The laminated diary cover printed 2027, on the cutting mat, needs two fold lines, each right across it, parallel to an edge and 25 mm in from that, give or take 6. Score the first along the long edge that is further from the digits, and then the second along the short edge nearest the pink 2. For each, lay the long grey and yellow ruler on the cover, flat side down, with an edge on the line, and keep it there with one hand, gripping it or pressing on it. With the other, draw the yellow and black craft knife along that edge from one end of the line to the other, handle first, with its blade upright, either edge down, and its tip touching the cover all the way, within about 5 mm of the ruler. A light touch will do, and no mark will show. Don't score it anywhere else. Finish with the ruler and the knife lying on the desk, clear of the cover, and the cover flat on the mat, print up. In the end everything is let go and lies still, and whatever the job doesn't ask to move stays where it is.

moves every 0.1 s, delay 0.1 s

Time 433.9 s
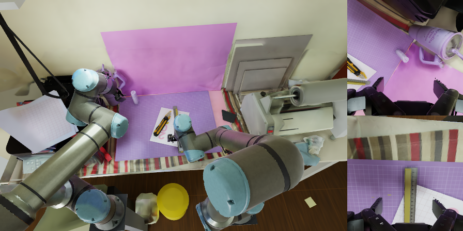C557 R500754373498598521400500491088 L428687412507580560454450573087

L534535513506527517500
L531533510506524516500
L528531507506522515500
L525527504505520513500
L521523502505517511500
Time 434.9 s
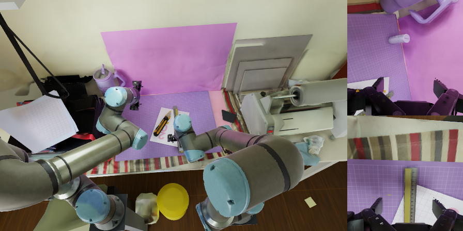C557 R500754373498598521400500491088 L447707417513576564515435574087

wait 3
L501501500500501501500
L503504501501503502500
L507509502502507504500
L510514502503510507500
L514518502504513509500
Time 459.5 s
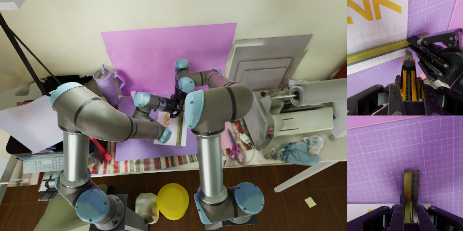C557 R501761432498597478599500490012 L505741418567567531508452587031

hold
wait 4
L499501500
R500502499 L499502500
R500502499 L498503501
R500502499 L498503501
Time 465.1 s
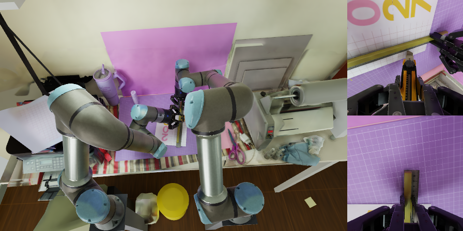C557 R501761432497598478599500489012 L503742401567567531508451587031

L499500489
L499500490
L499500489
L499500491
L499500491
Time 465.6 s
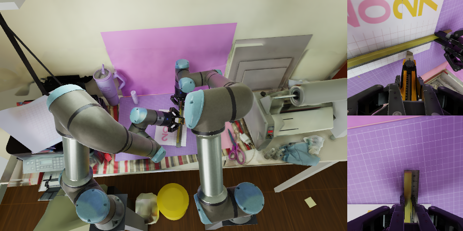C557 R501761432497598478599500489012 L502742397567567531508451587031

L499500492
L499500493
L499500494
L499500494
L500500494
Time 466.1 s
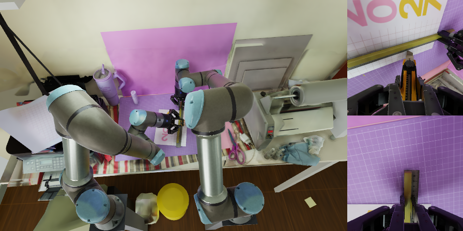C557 R500761432497598478599500489012 L502743395567567531508452587031

L500500495
L500499495
L500499495
L500499495
L500500496
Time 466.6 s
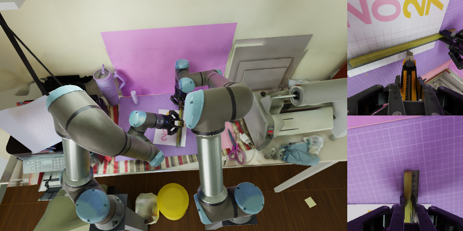C557 R500761432497598478599500489012 L502743393567567531508452587032

L500500496
L500499496
L500499495
L500499495
L500500496
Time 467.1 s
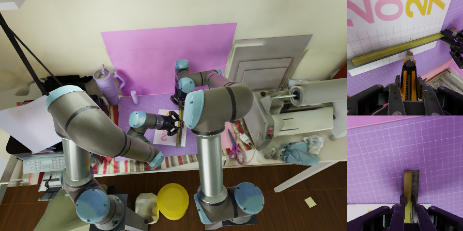C557 R500761432497598478599500489012 L502743392567567531508452587032

L500500496
L499500496
L499500496
L500499497
L500499498
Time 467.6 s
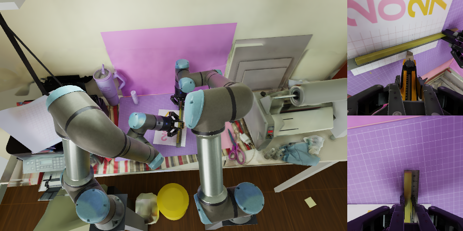C557 R500761432497598478599500489012 L502743391567567531508452587032

hold
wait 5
L500500498
L500500497
L499500494
L498500491
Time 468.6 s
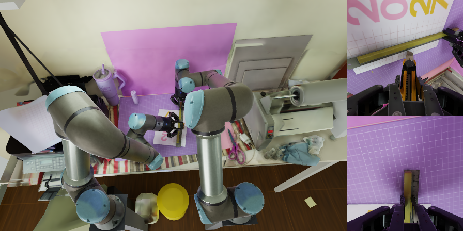C557 R500761432497598478599500489012 L502742389567567531508452587032

L497500487
L496500485
L496500485
L497500485499500500490
L498500485
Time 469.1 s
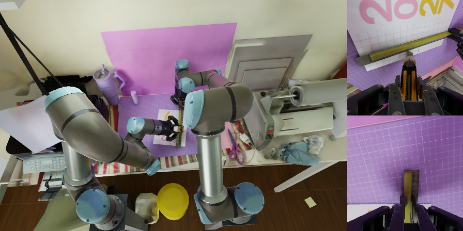C557 R500761432497598478599500489012 L500742384567567531508452587031

L498500485
L498500485499500501490
L498500485
L498500484
L497500484499500500490
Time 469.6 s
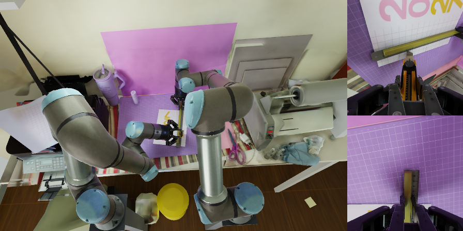C557 R500761432497598478599500489012 L500742377567568530509453588031

L497500485
L497500485
L498500485499500500490
L498500484
L498500485498499500490
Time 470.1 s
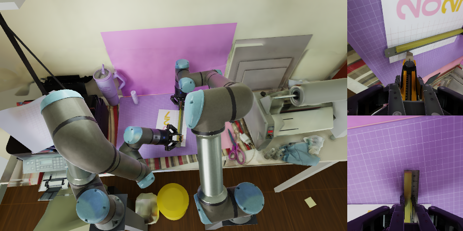C557 R500761432497598478599500489012 L499742369567569528509455589031

L498500484
L498500485
L498501484
L498501485499500501490
L497500485
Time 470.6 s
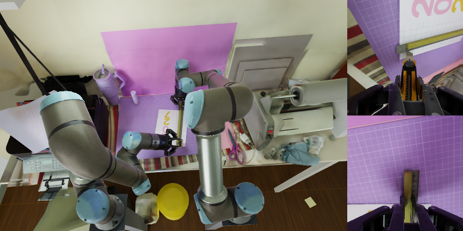C557 R500761432497598478599500489012 L498742362567569528508456589031

L497500485
L497500484499500500490
L498500484
L498499485
L499495490
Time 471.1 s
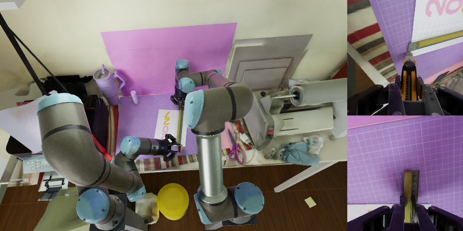C557 R500761432497598478599500489012 L497742355566570527508458590031

L499491494
L500481500
L501475502
L503467509
L503466513
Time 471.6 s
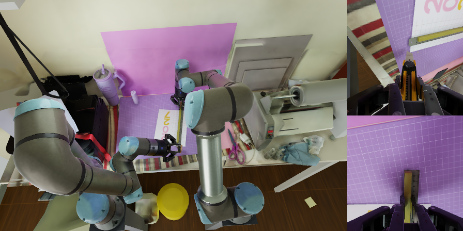C557 R500761432497598478599500489012 L497735353566570527508458590031

L502477511
L501489505
hold
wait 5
R501496496 L500498503
R501491493 L499497504
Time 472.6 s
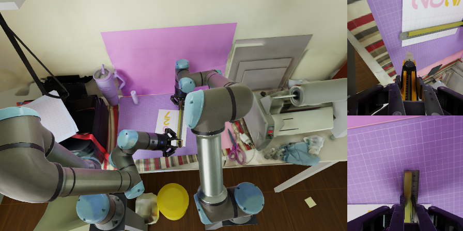C557 R500761432497598478599500489012 L498728356566570527508457590031

R501491493 L499497503
R501491493 L499498503
R502492490 L499498505
R502492485500501500490 L498498507500502500490
R502493485500503500490 L497500506
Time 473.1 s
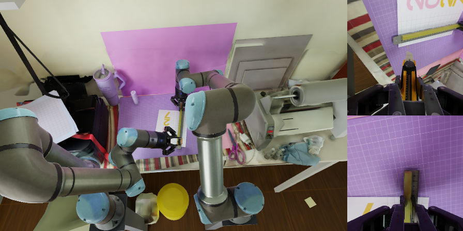C557 R501759428498597477599500489012 L497727358567570527508457590031

R502495485501506500490 L497501506500506500490
R503495485501508500490 L497502506500507500490
R503495485501510500490 L497502507500511500490
R502496485500511500490 L497503505500511500490
R502496485501512500490 L497503505500513500490
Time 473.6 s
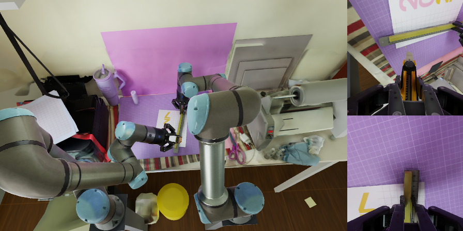C557 R502758420495597477598500479012 L496727361569569520518457588031

R502497485500513500490 L498504505500512500490
R503497484501513500490 L497504506500513500490
R502498485500513500490 L497504505500512500490
R502498484501512500490 L497504505500513500490
R502497485500512500490 L498504505499512500490
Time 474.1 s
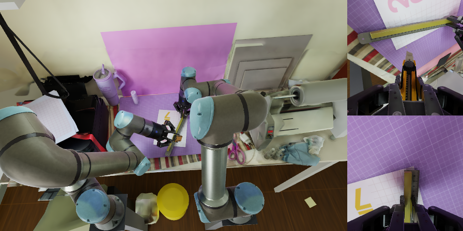C557 R504758413491597479592500460012 L494728364572569506535456583031

R502497484501512500490 L497504505499513500490
R502498485501513500490 L497504505500512500490
R502499485501513500490 L497505505500512500490
R503498485500512500490 L497505505500512500490
R503498485500512500490 L497505504500513500490
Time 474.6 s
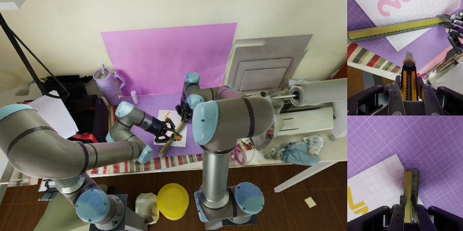C557 R505758406487597481582500443012 L493730366572569492550457575031

R502498485500512500490 L498504504500513500490
R502499485501513500490 L498504504500512500490
R502498485501512500490 L498504504500512500490
R503498484501513500490 L498504503500512499490
R502498485500512500490 L498504503500513499490
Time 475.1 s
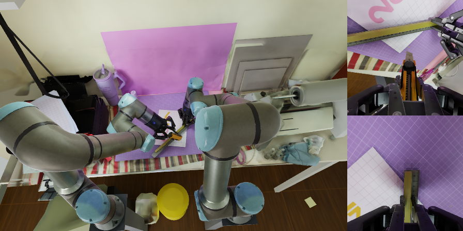C557 R506758398484597484568500427012 L492732368568569477565456562031

R502499485500513500490 L498503503499512500490
R502499485501512500490 L498503503500513500490
R502499485501513500490 L499503503500512500490
R502499486501512500490 L499504502500513500490
R502499488500512500490 L499504502499512500490
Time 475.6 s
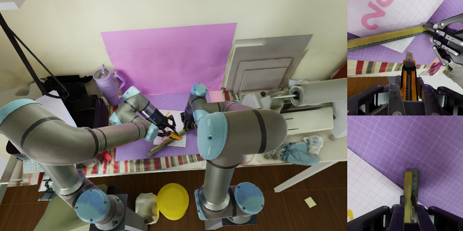C557 R507758391481597487554500416012 L491733369564569465575456549031

R502499489500512500490 L498503502500512500490
R502499490500513500490 L498503502500512499490
R501499491501513500490 L499503502500513500490
R501498492501512500490 L499504502499513500490
R501498493501512500490 L499503502500512500490
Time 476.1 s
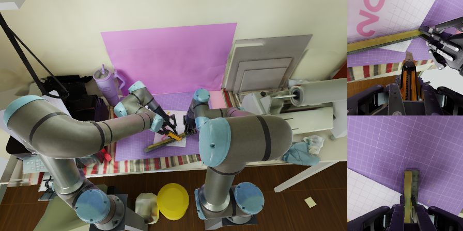C557 R508759386479597491536499407012 L491734370556569453583456534031

R501499494500512501490 L499503501500512500490
R501499494500513500490 L499503502500512500490
R501499495500512500490 L499503502500513500490
R501499495501512500490 L499503501500512500490
R500499496501511500490 L500503501500511500490
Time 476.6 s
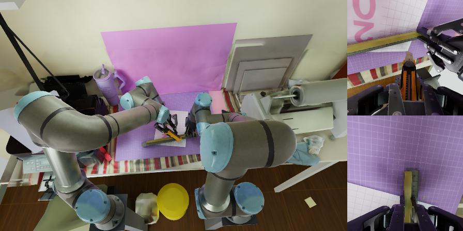C557 R508759383478597495518499402012 L490735371546569443588455517031

R501499496501511500490 L500503501500510500490
R501498497500509500490 L500503501500510500490
R500499496500508500490 L499502500500509500490
R500499498500508500490 L499502501499508500490
R500499497501508500490 L499502501499507500490
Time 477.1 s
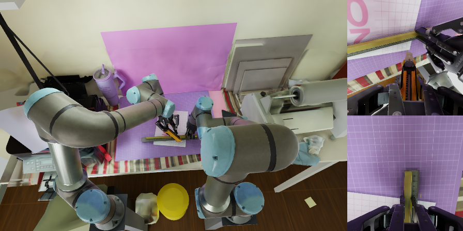C557 R508759382477597499502499400012 L490736372537569437589455503031

R500499498501507500490 L500503501500507500490
R500498498501506500490 L500503500500506500490
R500499498500505500490 L501503501500505500490
R500499497500504500490 L500502501499504500490
R500499498 L500502501500504500490
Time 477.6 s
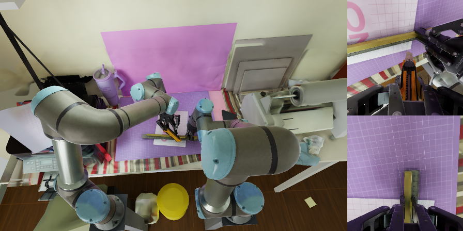C557 R509759380477597501491499400012 L490736373530568434589455494031

R501499498501502500490 L500502500500503500490
R501499498 L501502500
R501499498 L501502500
R500499499 L501502501
L502502500
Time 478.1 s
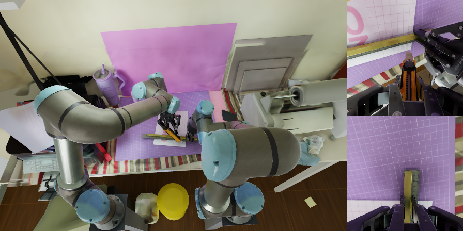C557 R509759379477597502490499401012 L490737373529569433589455492031

L502502500
L503502500
L503502501
R500499499 L503502501
L503502500
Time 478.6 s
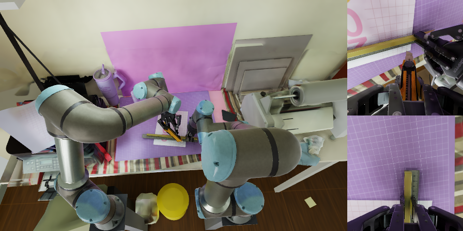C557 R509759379477597502490500401012 L491737373529569433589455491031

L503502500
L503502500
L503502501
L503502500
L502502500
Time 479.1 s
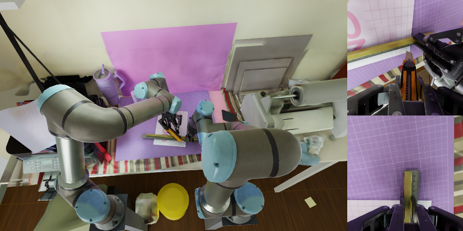C557 R509759379477597502490500401012 L492738374529569433589455491031

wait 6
R500501499 L502501500
R500502499 L503501500
R500503498 L505502500
R500502498 L505501500
R500503498 L505502500
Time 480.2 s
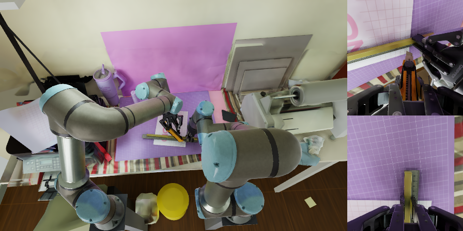C557 R509759379477597503490500401012 L493739374529568433589455492031

R500502499 L504501500
R500502499 L503501501
R500502498 L503501501
R500503498 L503501501
R500502499 L503501500
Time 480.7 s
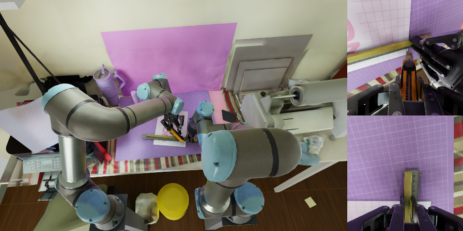C557 R509760378477597503490500401012 L495740374529568433589455492031

R501502499 L503501500
L503501500
L502501500
R500502500 L501501501
R500503500 L501502501
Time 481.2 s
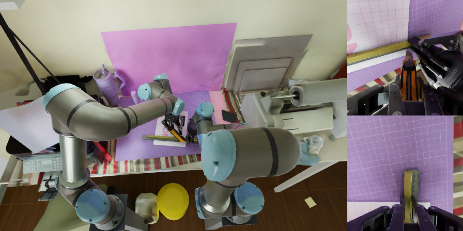C557 R509760378477597502490500401012 L496740374529568433589455492031

R500503500 L501502501
hold
R500502500 L500501500
R500502500
R500502500
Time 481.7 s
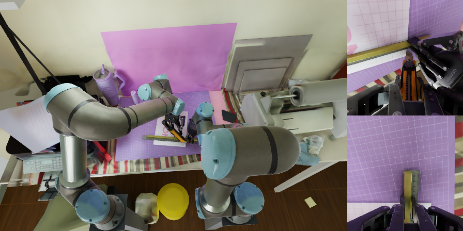C557 R509761378477597503490500401012 L496741374529568433589455492031

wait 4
L500502500
L501502501
L501502502
L501502502
L501502502
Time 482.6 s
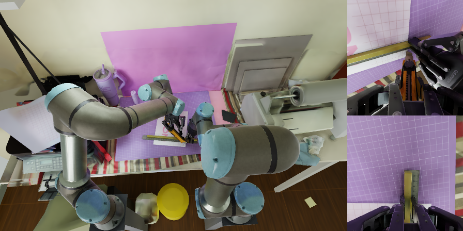C557 R509761378477597503490500401012 L496742374529568433589455492031

L501502502
L501501503
L501500503
L501500502
hold
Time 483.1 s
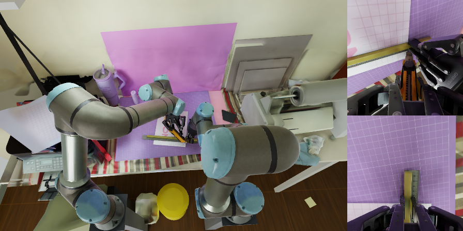C557 R509761378477597503490500401012 L496742374529568433589455492031

hold
L499500501
L497500501
L493500502
L490500502
L486500502
L484500501
L482500502
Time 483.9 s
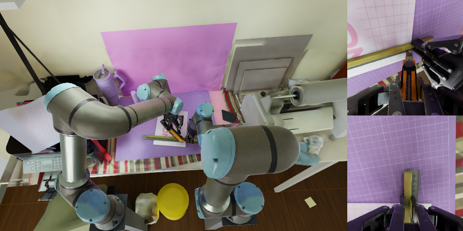C557 R509761378477597503490500401012 L493742375529568433589454492031

L482500502
L482500502
L482500501
L482500501
L482500501
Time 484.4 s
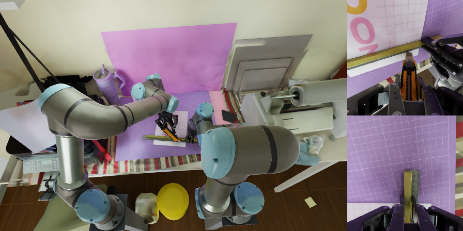C557 R509761378477597503490500401012 L486742376529568433589454492031

L483500501
L483500501
L483500501
L482500501
L482500501
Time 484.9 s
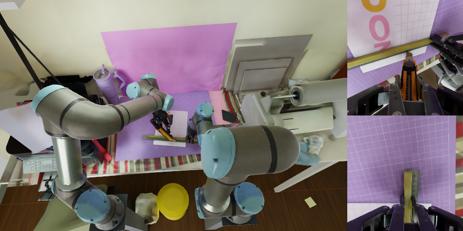C557 R509761378477597503490500401012 L478742377529568433589454492031

L482501501
L482501501
L482500501
L482500501
L483500501
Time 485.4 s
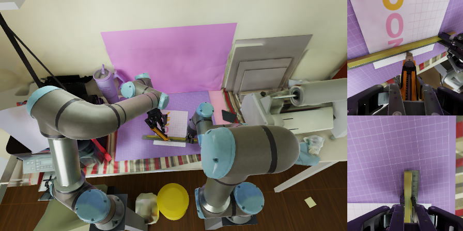C557 R509761378477597503490500401012 L472742378529568433589454492031

L483500501
L483500501
L482500501
L482500501
L482500501
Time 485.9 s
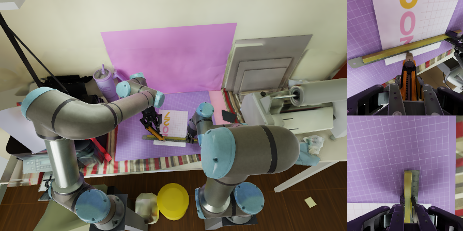C557 R509761378477597503490500401012 L465742378529568433589454492031

L483500501
L483500501
L483500501
L482500501
L482500501
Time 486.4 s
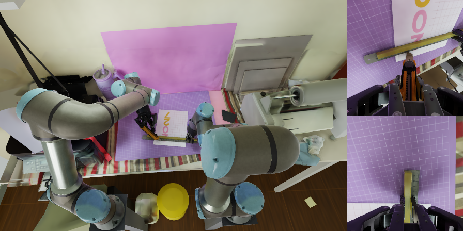C557 R509761378477597503490500401012 L457742379529568433589454492031

L482500501
L483500501
L483500501
L483500501
L483500501
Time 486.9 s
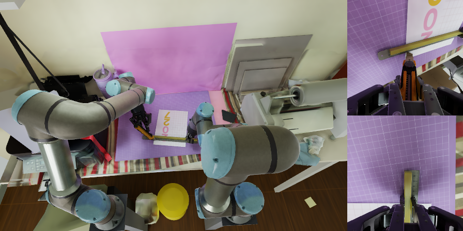C557 R509761378477597503490500401012 L450742380529568433589455492031

L484499501
L488495501
L492490501
L499480501
L502473500
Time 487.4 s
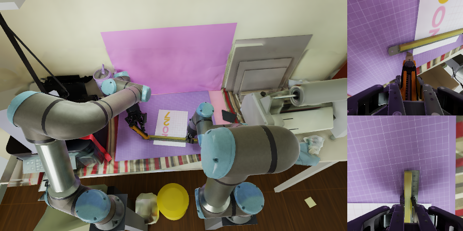C557 R509761378477597503490500401012 L445740380529568433589455492031

L509466499
L515465498
L512476499
L505489499
L500498499
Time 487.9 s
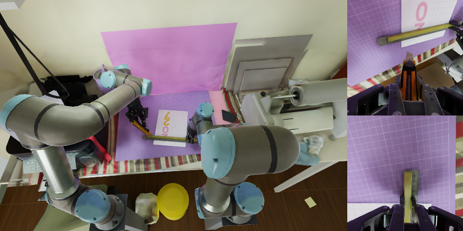C557 R509761378477597503490500401012 L448729380529568433589455492031

hold
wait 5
R500495498 L500500503501499500490
R499489496 L500500505503499501490
R499487496 L500501506503499501490
R497491494 L500503509506498502490
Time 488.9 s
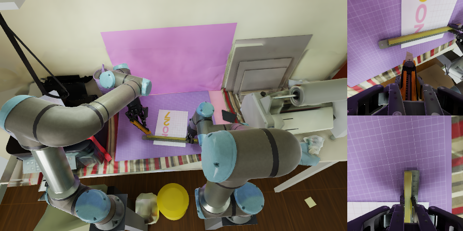C557 R509760377477597502490500401012 L448728381529570434589455492031

R495495490 L500504513510497502490
R494498486 L499506515514496503490
R494499486 L499507515516495503490
R494500486 L499510514517495503490
R494500487 L499510514517495503490
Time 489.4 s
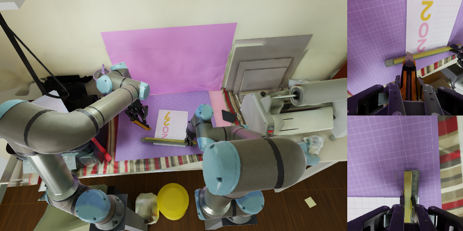C557 R507758372477597502490500401012 L448731386529582450591461489031

R494501488 L498510513517495503490
R495501490 L498510513517494503490
R496500491 L498511513517494503490
R496500492 L499512513517495504490
R497500492 L499513512517495504490
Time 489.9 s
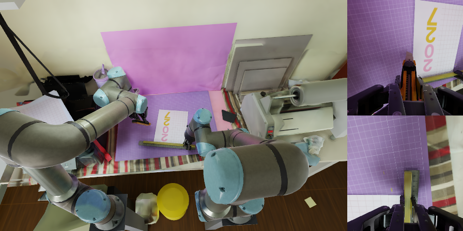C557 R505759367477597502490500401012 L447736392527593476594469488031

R496501493500500499490 L499513511517495504490
R497500494 L498513511517494503490
R497500494 L498512511517494503490
R498500495 L498513510517495503490
R498500495 L499513510517495503490
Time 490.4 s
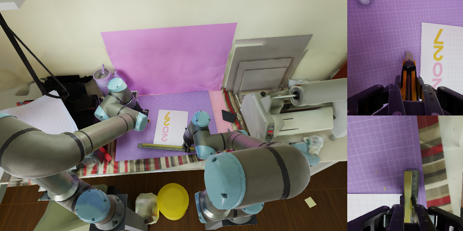C557 R504759364478597502490500401012 L446742398522597504597478489031

R498500496 L499514509517495503490
R498500496 L499513509517494503490
R498500497 L498513508517494504490
R498500497500500499490 L498513507517494504490
R499500497 L499512506517495504490
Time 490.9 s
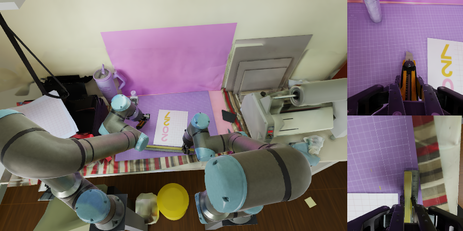C557 R503759362478598502489500401012 L445748402514593535599488494031

R499500497 L499511505516495503490
R499500498 L499510504516495503490
R498500498 L498509504516494503490
R498500498 L499508504517495504490
R499500498 L499508504517494504490
